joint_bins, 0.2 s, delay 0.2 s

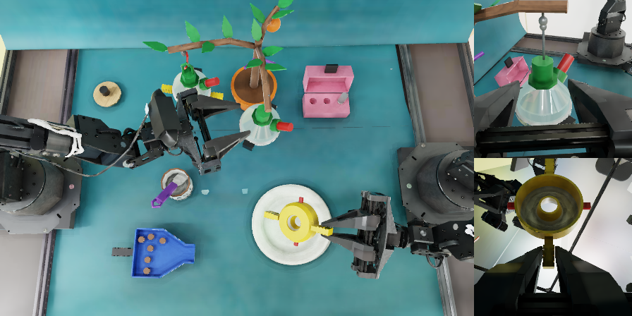R joints 50 6 70 58 -83 149, -104 -156 164, 12 99 1, -94 12 -33, 12. L joints 6 2 47 -17 -47 10, 92 4 213, 31 -95 -7, -95 -31 1, 50. Camera -138 11 796, 26 0 -97, -1 -100 0

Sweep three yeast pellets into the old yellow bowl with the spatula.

127 116 119 139 161 50 0 128 128 128 128 128 128 197
